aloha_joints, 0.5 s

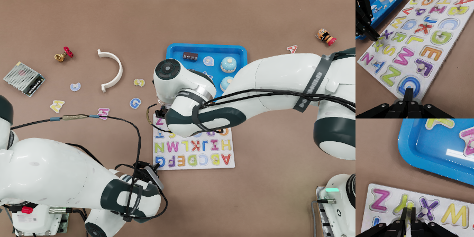R joints 66 38 -2 -102 2 140 48, 276 71 37, 1 -1 -100, 28 -96 1, 9. L joints -105 17 10 -154 107 139 -139, 90 133 22, 62 -36 -70, -74 -57 -36, 0. Camera -110 23 1043, 35 3 -93, 1 -100 -3
[-1.833, 0.304, 0.169, -2.690, 1.861, 2.422, -2.420, 0.00, 1.158, 0.666, -0.038, -1.772, 0.029, 2.438, 0.840, 0.10]

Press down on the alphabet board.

[-1.832, 0.349, 0.163, -2.674, 1.868, 2.430, -2.440, 0.00, 1.156, 0.686, -0.039, -1.751, 0.055, 2.442, 0.852, 0.00]
